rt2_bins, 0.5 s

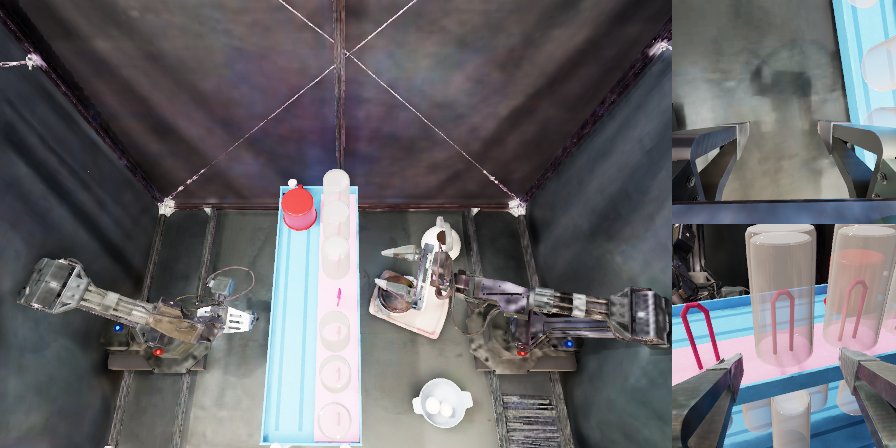R 100 -102 340, 26 97 -3, 97 -26 2, 62. L 44 273 83, 36 -28 -89, -17 -96 23, 62. Camera -208 -7 1213, 43 2 -90, 1 -100 -1

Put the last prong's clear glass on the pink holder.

0 141 156 26 129 129 136 0 128 128 128 128 128 128 2
